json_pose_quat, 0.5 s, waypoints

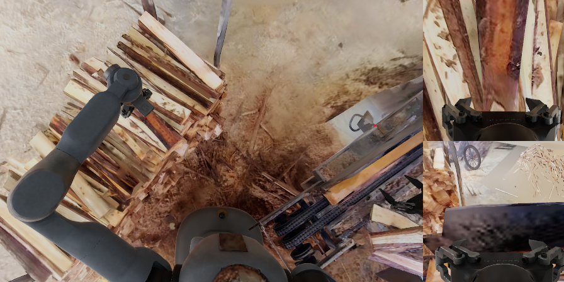R 308 -577 1032, 73 38 -57, 48 -88 2, 103. L 570 364 986, 15 16 -98, -75 67 0, 94. Camera 220 59 1937, 23 1 -97, 4 -100 0
{"right": {"position": [0.308, -0.577, 1.032], "rotation": [0.105, -0.857, -0.224, -0.453], "gripper": 0.103}, "left": {"position": [0.570, 0.364, 0.986], "rotation": [0.102, -0.406, 0.907, 0.044], "gripper": 0.094}}

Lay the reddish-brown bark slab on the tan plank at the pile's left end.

{"right": {"position": [0.308, -0.575, 1.044], "rotation": [0.106, -0.857, -0.222, -0.452]}, "left": {"position": [0.570, 0.365, 0.987], "rotation": [0.103, -0.405, 0.907, 0.045], "gripper": 0.054}}
